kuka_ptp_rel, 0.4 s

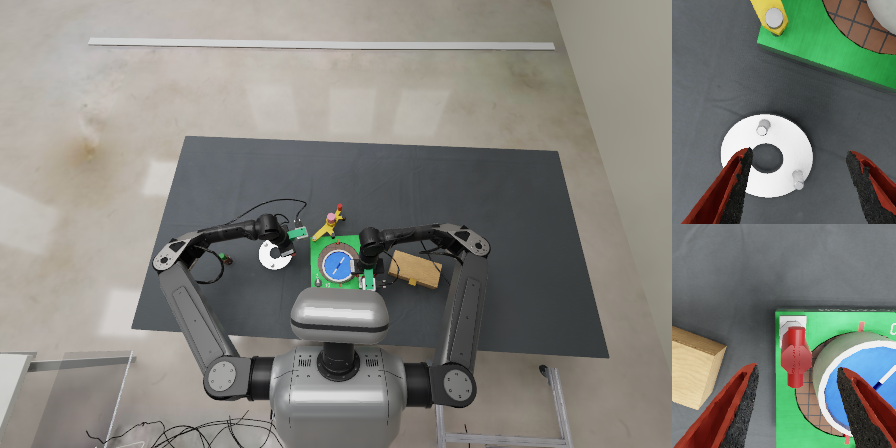R joints 36 157 -58 6 -89 -83, 309 -86 173, -21 0 -98, -7 100 1, 49. L joints -32 140 -62 11 77 -9, 413 190 142, 7 -16 -99, -93 -36 0, 59. Camera 78 5 1225, 37 1 -93, 3 -100 0

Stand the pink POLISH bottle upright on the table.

R: PTP_REL {A1 0.22, A2 1.06, A3 -2.74, A4 -0.63, A5 1.72, A6 6.28}
R: GRIP(49.8)
L: GRIP(59.4)
